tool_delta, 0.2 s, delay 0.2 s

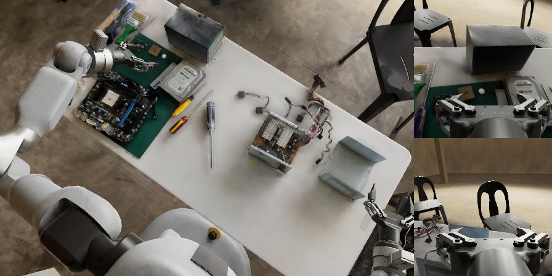R 545 986 104, 33 28 90, 94 2 -34, 102. L -202 1057 580, 62 66 42, 67 -17 -72, 102. Camera 1148, 0 97 26, 100 0 0

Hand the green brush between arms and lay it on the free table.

L487357464532484492500
